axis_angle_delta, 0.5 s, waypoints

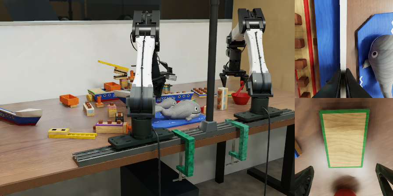R 361 -460 50, 0 0 -100, -44 -90 0, 87. L 382 -31 57, -1 -23 -97, -100 9 -1, 7. Camera -784 651 379, 86 -46 -24, -47 -88 0

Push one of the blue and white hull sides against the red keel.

right position: 0.0 0.0 0.0; rotation: -0.03 -0.18 0.98 0.7; gripper: 8.7
left position: 0.1 -0.1 -0.3; rotation: -0.64 0.52 -0.57 1.6; gripper: 0.0
